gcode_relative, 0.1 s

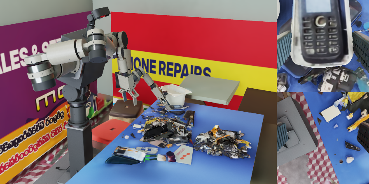R 309 -51 154, 9 19 -98, 90 -43 0, 75. L 462 246 30, 55 21 -81, 36 -93 0, 64. Camera 932 -1612 833, -32 88 -34, 94 35 0

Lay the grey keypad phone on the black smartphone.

T1 G91 G1 X0.0 Y0.0 Z0.0 A0.0 B0.0 C0.0 S75.6
T2 G91 G1 X0.1 Y-0.4 Z-2.3 A0.0 B0.0 C0.0 S48.8
